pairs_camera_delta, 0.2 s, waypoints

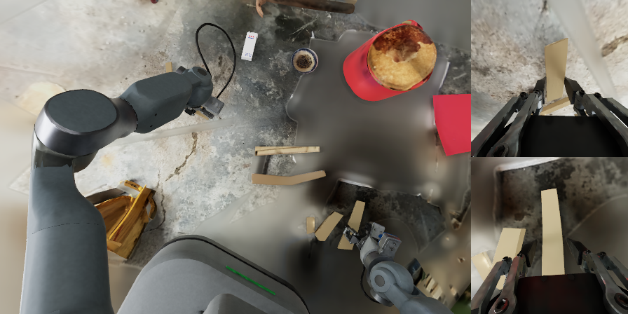R 431 258 985, 10 -21 97, 94 35 -2, 62. L -151 -183 1003, -15 0 99, -50 86 -7, 33. Camera 1011, 0 -5 -100

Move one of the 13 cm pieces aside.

R: position x=-1 y=+2 z=+3 rotation rx=+0.4 ry=+0.1 rz=+0.4 grip=-41 | L: position x=+5 y=-1 z=+2 rotation rx=-0.1 ry=+0.2 rz=+0.1 grip=+15
